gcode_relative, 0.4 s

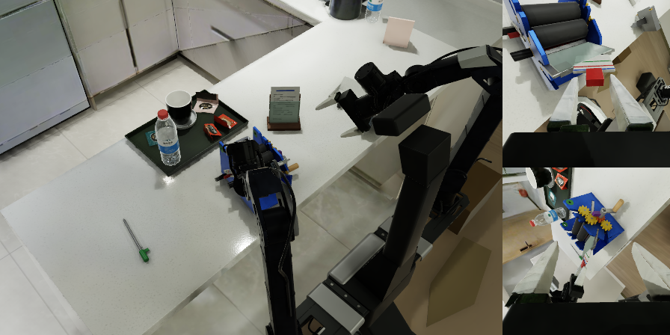R 306 -165 251, 63 28 -72, -68 -25 -69, 97. L 331 60 194, 33 -71 -62, -52 -69 51, 40. Camera -235 649 1148, 48 -45 -75, -69 -73 0

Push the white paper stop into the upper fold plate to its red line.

T1 G91 G1 X0.0 Y0.0 Z0.0 A0.0 B0.0 C0.0 S98.6
T2 G91 G1 X3.5 Y-8.0 Z-6.7 A0.0 B0.0 C0.0 S39.5
